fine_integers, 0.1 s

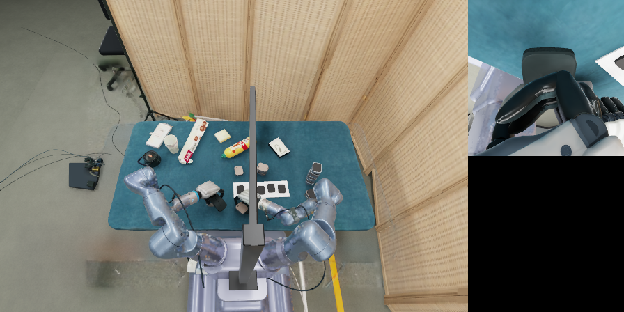R 268 1 33, -48 44 -76, 68 74 1, 57, tips -25 92 116, -40 139 132, -35 80 77, -48 80 63, -63 77 56. L 285 133 80, -40 -42 -81, 73 -69 0, 46, tips 14 95 112, 33 135 133, 34 76 83, 44 79 65, 61 78 58. Camera -173 17 1266, 52 3 -85, 4 -100 -1
26788,113,3294,-8878,-22953,-3400,5659,-2477,9200,11629,-3961,13873,13169,-3513,7998,7696,-4763,8021,6303,-6330,7650,5631,28516,13256,8006,25556,11012,-8256,4637,1407,9469,11240,3291,13480,13309,3420,7614,8284,4394,7924,6534,6085,7775,5834

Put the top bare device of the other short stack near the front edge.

26577,0,2478,-8795,-22891,-3322,3815,-2492,9161,11669,-3959,13901,13170,-3513,7998,7696,-4763,8021,6303,-6330,7650,5631,28530,13256,8019,25559,11011,-8250,2908,1417,9443,11274,3292,13405,13300,3420,7614,8284,4394,7924,6534,6085,7775,5834
